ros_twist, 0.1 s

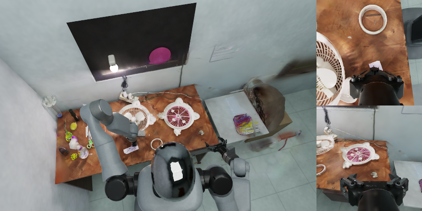R 304 -343 183, 78 22 -58, 28 -96 1, 102. L 346 201 35, 0 0 -100, -100 1 0, 1. Camera -110 46 1399, 50 -2 -86, -6 -100 -1

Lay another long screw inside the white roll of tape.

right_twist: {linear: {x: 0.000, y: 0.000, z: 0.000}, angular: {x: 0.00, y: 0.00, z: 0.00}}
right_gripper: {position: 0.102}
left_twist: {linear: {x: -0.005, y: 0.000, z: -0.002}, angular: {x: 0.00, y: 0.00, z: 0.00}}
left_gripper: {position: 0.000}
